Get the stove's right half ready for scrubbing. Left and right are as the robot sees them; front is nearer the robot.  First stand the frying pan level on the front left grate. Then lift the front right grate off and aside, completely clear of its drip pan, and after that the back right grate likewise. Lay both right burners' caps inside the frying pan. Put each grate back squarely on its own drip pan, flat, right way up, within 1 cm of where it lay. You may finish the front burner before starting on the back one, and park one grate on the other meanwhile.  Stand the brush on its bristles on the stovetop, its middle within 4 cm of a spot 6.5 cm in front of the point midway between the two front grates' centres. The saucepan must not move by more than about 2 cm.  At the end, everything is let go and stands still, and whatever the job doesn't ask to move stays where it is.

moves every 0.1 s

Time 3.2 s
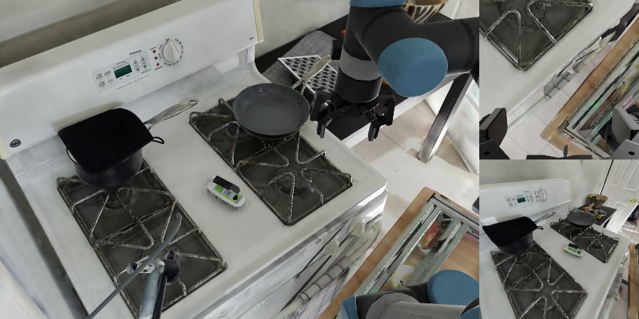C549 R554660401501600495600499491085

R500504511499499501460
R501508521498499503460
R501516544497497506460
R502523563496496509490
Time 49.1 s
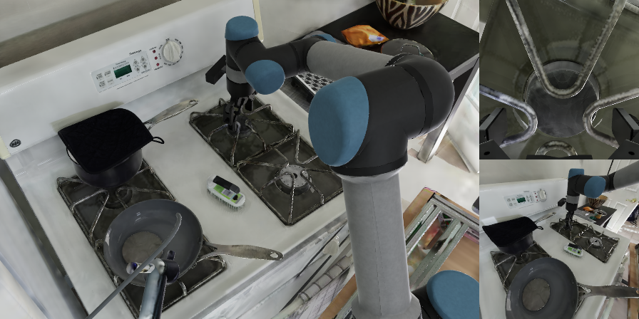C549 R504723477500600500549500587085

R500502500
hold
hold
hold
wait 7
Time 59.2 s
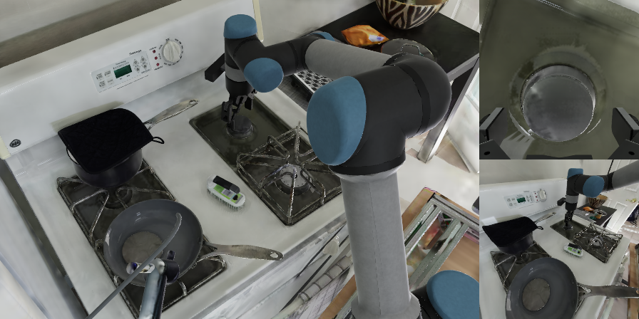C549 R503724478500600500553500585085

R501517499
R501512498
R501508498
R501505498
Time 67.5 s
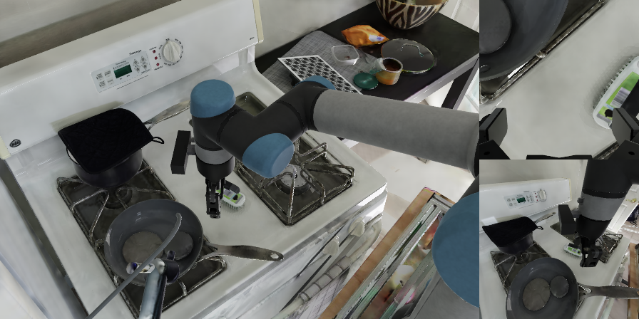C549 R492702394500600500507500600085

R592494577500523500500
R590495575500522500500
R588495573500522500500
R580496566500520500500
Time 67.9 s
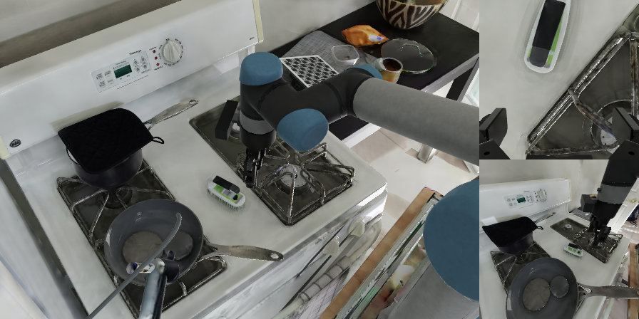C549 R513702413500600500525500597085

R574496561501518500500
R563496551501515500500
R554495544501513500500
R541495534501510500500
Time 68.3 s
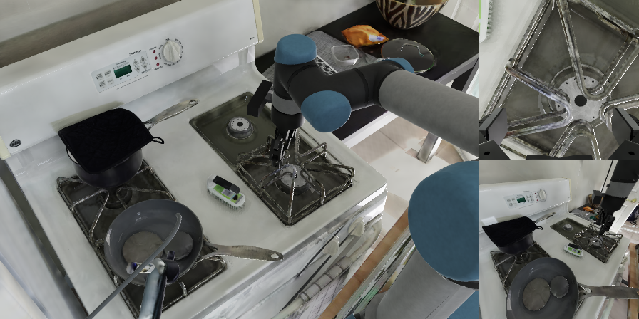C549 R531702429500600500540500592085

R532495526500508501500
R521495517500505501500
R513496511
R507496506
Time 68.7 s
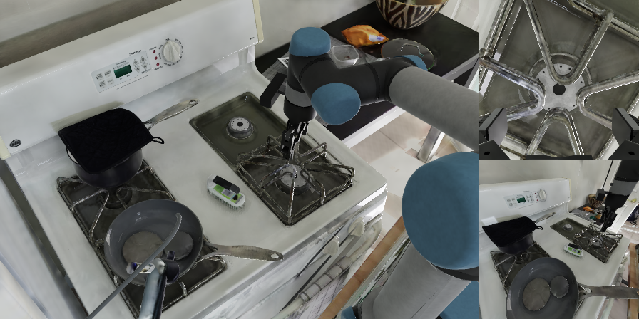C549 R537702433500600500545500590085

R504496504
R502496503
R501496502
R501496502
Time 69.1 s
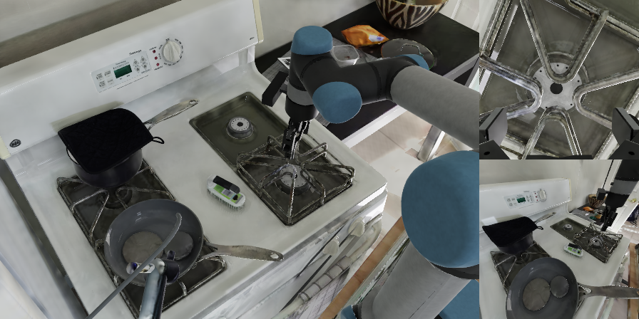C549 R537702434500600500545501589085

R500497501
R500498500
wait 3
R500509499501501500500
R501519497501502499500
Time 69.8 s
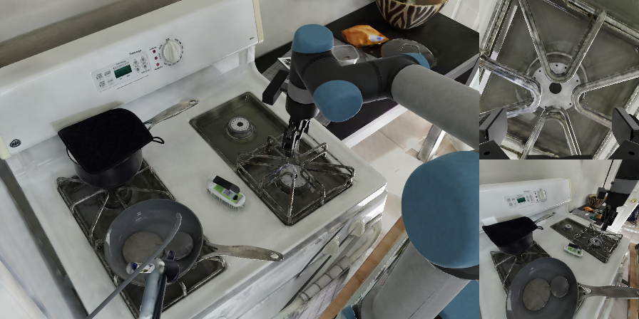C549 R537701434499600500545500589085

R501528497501504499500
R501535496500504499500
R501536496500504500500
R500536497
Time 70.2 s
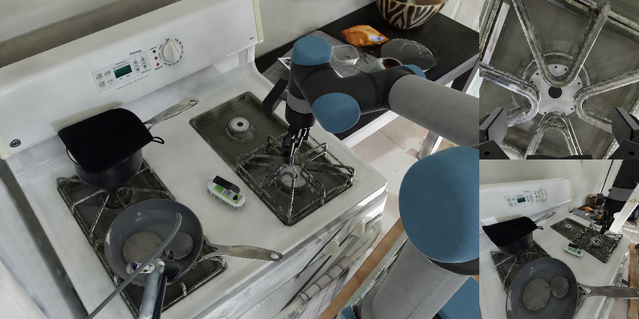C549 R538708434500600501548499588085

R500531497
R500527498
R500521498
R500516499
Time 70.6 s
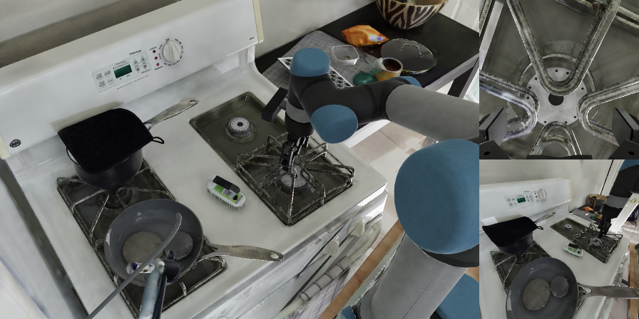C549 R538714433499600501549499587085

R500512499
R500509499
R500507499
R501505499
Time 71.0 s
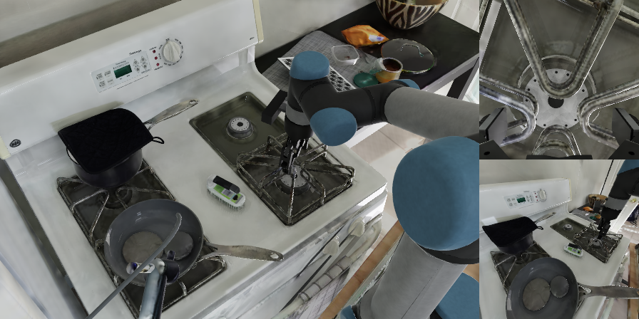C549 R538715433499600501549499587085

R501504499
R501504499
R500503499
hold
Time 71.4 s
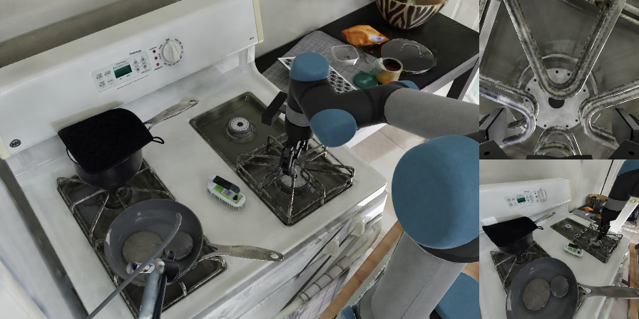C549 R538716433500600501549500587085

hold
hold
hold
hold
R500498500500499500460
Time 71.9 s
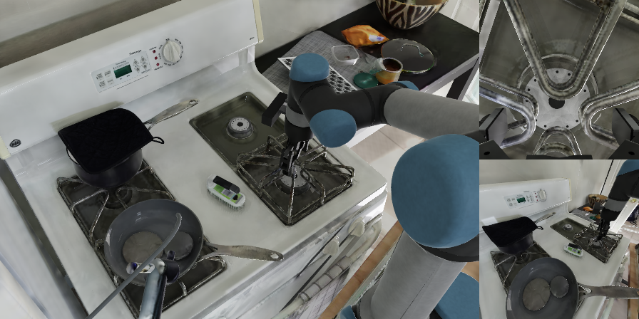C549 R538717433500600500549500587085

R500498500500499500460
R500498500500499500460
R500498500
R500497500500500500460
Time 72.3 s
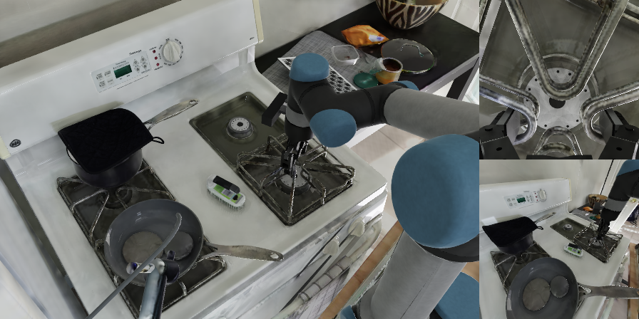C549 R538716433500600500549500587064

R500497500500500500460
R500487501500500500460
R500477501500500500460
R494470509
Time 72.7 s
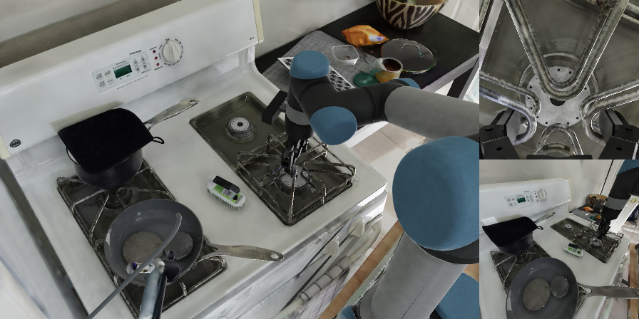C549 R538714433500600500548500587064

R489466516
R476473533
R464481547
R454490561
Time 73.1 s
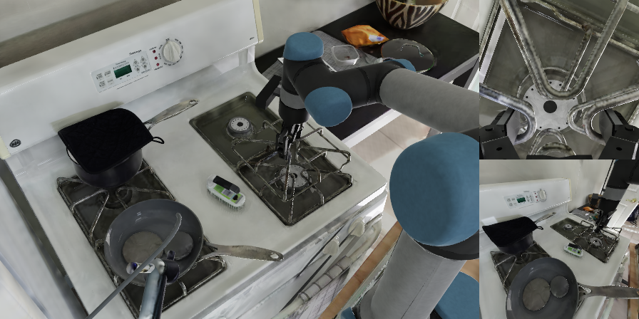C549 R533707439500600500548500587064

R446495570
R442499575
R440500578
R442502575
